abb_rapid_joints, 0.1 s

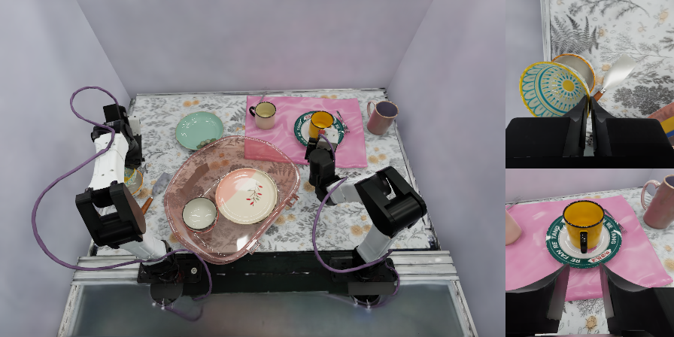R joints 27 97 33 52 40 8, 410 -207 103, 97 -21 -15, -22 -98 1, 42. L joints 17 91 78 -54 -7 10, 317 430 142, 34 23 -91, 18 -97 -18, 3. Camera -183 16 952, 51 2 -86, 0 -100 -3
T_ROB_R: MoveAbsJ [27.4,97.1,32.5,51.8,39.7,8.2], vmax, fine, tool0;
T_ROB_R: g_MoveTo 41.9;
T_ROB_L: MoveAbsJ [16.8,90.7,78.0,-54.4,-6.9,10.4], vmax, fine, tool0;
T_ROB_L: g_MoveTo 3.3;

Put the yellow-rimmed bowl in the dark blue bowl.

T_ROB_R: g_MoveTo 42.4;
T_ROB_L: MoveAbsJ [16.7,91.1,77.9,-53.8,-7.4,10.6], vmax, fine, tool0;
T_ROB_L: g_MoveTo 0.0;
